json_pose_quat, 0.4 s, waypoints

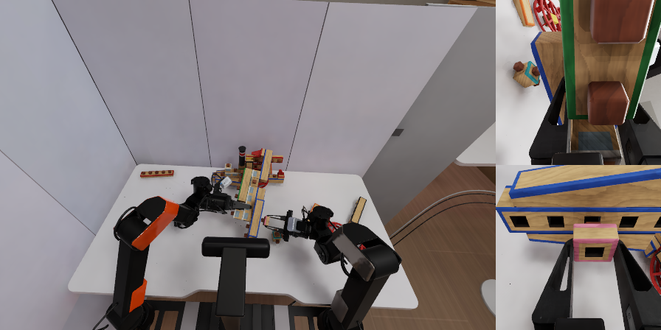R 274 -100 132, 24 96 -11, 89 -18 42, 31. L 314 -27 157, -6 -99 -8, -43 -5 90, 31. Camera -100 -13 808, 70 -1 -72, 3 -100 4
{"right": {"position": [0.274, -0.100, 0.132], "rotation": [0.286, -0.475, -0.574, -0.603], "gripper": 0.031}, "left": {"position": [0.314, -0.027, 0.157], "rotation": [0.665, 0.714, -0.181, 0.128], "gripper": 0.031}}

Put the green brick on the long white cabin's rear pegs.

{"right": {"position": [0.275, -0.094, 0.132], "rotation": [0.286, -0.474, -0.574, -0.603], "gripper": 0.000}, "left": {"position": [0.314, -0.026, 0.157], "gripper": 0.000}}
